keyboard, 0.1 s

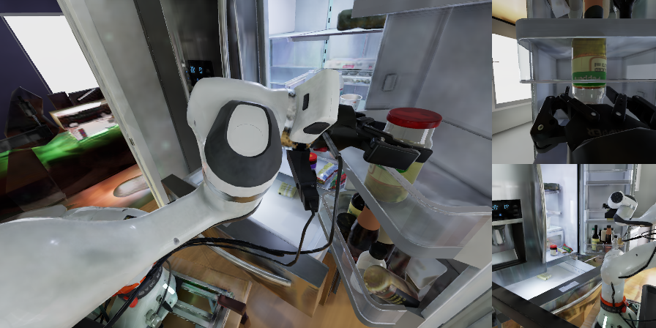R 250 176 284, 96 27 -1, 1 0 100, 86. Camera 863, -5 57 82, 100 9 0

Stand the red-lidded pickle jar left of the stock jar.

> x41
